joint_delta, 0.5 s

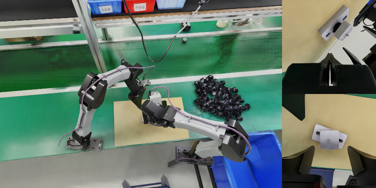R joints 65 80 54 -39 25 40, 174 -64 101, 55 17 -82, 31 -95 2, 82. L joints -33 123 95 -69 44 -5, 231 21 89, -45 -54 -71, -24 -70 68, 0. Camera -149 -7 947, 47 3 -88, 10 -100 2

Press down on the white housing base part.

R493523486538494492501 L465514446611506446500
